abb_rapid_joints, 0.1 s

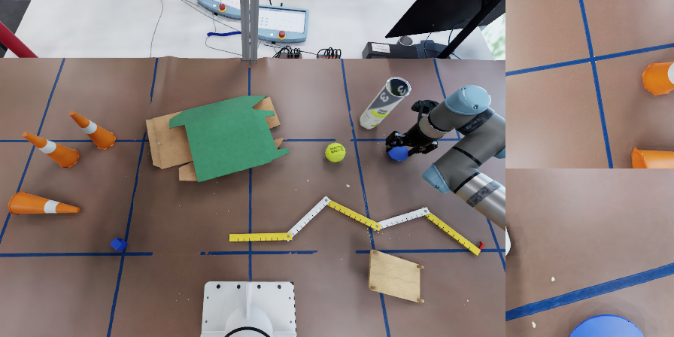R joints 57 -79 82 -64 125 58, 540 -550 16, 0 0 -100, -27 -96 0, 73. L joints -90 -82 -100 -93 -136 6, 454 814 227, 5 1 -100, -19 -98 -2, 88. Camera 188 -8 796, 35 -1 -94, -2 -100 1
T_ROB_R: MoveAbsJ [57.2,-79.3,82.1,-64.4,124.9,58.2], vmax, fine, tool0;
T_ROB_R: g_MoveTo 73.2;
T_ROB_L: MoveAbsJ [-90.0,-82.1,-100.1,-92.9,-135.6,6.3], vmax, fine, tool0;
T_ROB_L: g_MoveTo 87.6;

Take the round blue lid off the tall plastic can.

T_ROB_R: MoveAbsJ [57.2,-79.5,82.0,-64.1,124.8,58.3], vmax, fine, tool0;
T_ROB_R: g_MoveTo 87.5;
